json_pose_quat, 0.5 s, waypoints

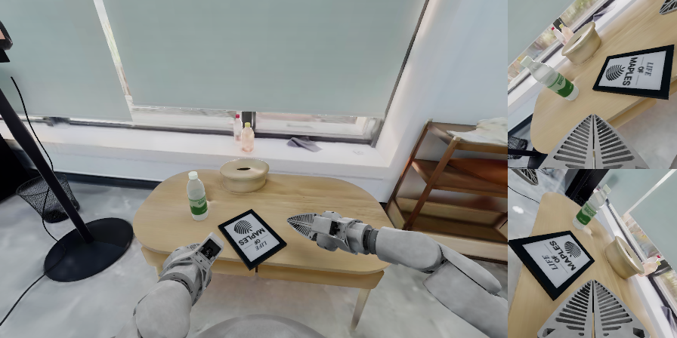R 505 -109 96, 67 59 -45, 70 -29 65, 0. L 407 159 96, 80 4 -60, -38 -74 -55, 0. Base. Camera 38 26 597, 84 -2 -54, -2 -100 1
{"right": {"position": [0.505, -0.109, 0.096], "rotation": [0.028, 0.612, 0.594, 0.522], "gripper": 0.000}, "left": {"position": [0.407, 0.159, 0.096], "rotation": [0.176, -0.837, 0.313, -0.413], "gripper": 0.000}, "base": [0.000, 0.000, 0.000]}

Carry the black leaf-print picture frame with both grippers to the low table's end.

{"right": {"position": [0.547, -0.083, 0.061], "rotation": [0.038, 0.478, 0.750, 0.456]}, "left": {"position": [0.434, 0.132, 0.066], "rotation": [0.232, -0.811, 0.408, -0.351]}}
